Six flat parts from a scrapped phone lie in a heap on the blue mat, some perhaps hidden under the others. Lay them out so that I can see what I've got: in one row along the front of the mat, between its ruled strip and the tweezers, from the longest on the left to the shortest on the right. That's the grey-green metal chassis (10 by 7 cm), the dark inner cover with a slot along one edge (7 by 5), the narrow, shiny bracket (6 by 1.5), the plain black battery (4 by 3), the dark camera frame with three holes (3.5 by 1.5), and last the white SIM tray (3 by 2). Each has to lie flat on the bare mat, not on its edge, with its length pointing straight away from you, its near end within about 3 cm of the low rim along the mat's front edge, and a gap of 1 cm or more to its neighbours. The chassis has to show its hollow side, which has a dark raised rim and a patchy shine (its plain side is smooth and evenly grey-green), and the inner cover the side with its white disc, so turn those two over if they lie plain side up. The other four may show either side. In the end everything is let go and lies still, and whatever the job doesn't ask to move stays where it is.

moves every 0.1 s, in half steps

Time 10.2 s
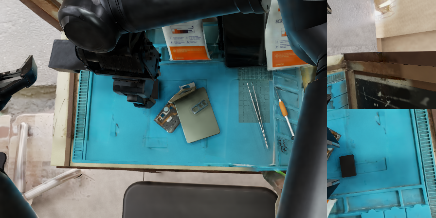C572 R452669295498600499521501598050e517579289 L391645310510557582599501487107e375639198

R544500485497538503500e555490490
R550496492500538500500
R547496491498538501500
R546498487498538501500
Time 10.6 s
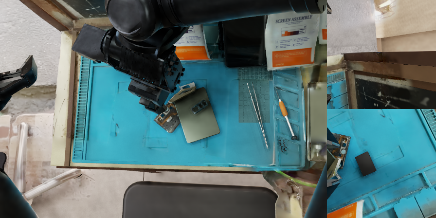C572 R461669292496600499548503588050e528578286 L391645310510557582599501487107e375639198

R546498485499538502500
R543498483499534502500
R530500489498522501500
R524506489498518501500
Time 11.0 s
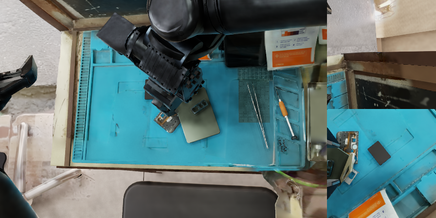C572 R467668291494600499565504576050e539578282 L391645310510557582599501487107e375639198

R522510490498518501500
R523512487498518501500
R518508491498514501500
R516506489498510501500
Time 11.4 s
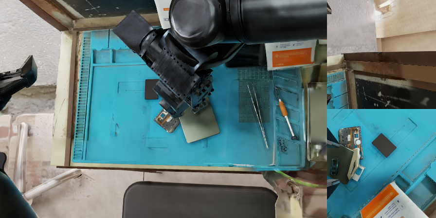C572 R471669289493600499573505568050e544580279 L391645310510557582599501487107e375639198

R512506492498512501500e520516484
R514506492498514501500
R512506492498516501500
R512506492498516501500
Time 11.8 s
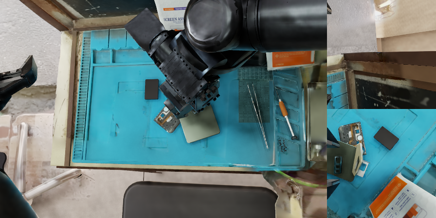C572 R473670288493600499579506560050e547582276 L391645310510557582599501487107e375639198

R509504493498508501500
R505502494
R501502498
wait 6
R502514499502502501500
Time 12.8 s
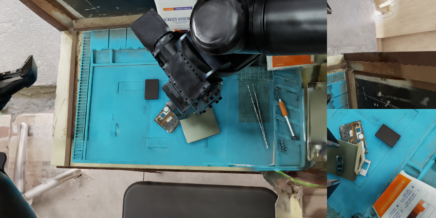C572 R474671288493600499581506558050e548583275 L391645310510557582599501487107e375639198

R502530499502504501500
R500532492500504500500
R500528494500504500500
R498518494
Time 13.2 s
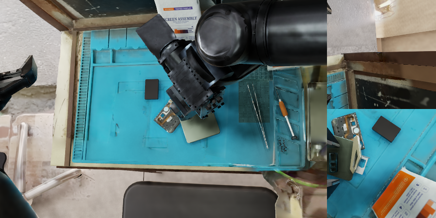C572 R474676288492600501582506556050e549586274 L391645310510557582599501487107e375639198

R499514496
R499510498
R497506497
R497504497500500500476
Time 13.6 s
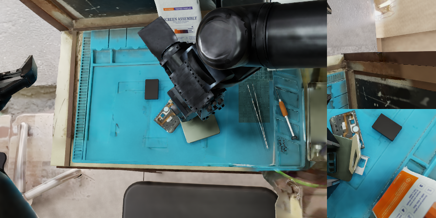C572 R474678288492600501583506556046e549586274 L391645310510557582599501487107e375639198

R498502499500500500476
R499500498500500500484
R499500498500500500494
R499500498500500500494
R499500498500500500494
R499488498500500500504
